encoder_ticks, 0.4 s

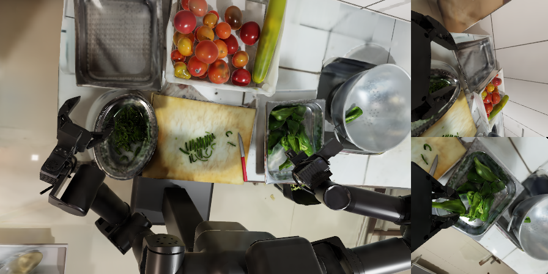R joints 56 -115 -33 -152 -162 -39 -81, 260 -289 248, -2 -31 -95, -68 -69 24, 41. L joints 4 8 48 -129 -30 47 -91, 370 443 272, 75 -32 -59, -38 -92 2, 103. Camera 385 339 1195, -8 -26 -96, 14 -96 25
2684,738,1670,313,207,1604,1124,41,2098,2135,2591,581,1703,2580,1009,103

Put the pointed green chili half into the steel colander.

2659,751,1666,306,202,1613,1115,38,2098,2135,2591,581,1703,2580,1009,103
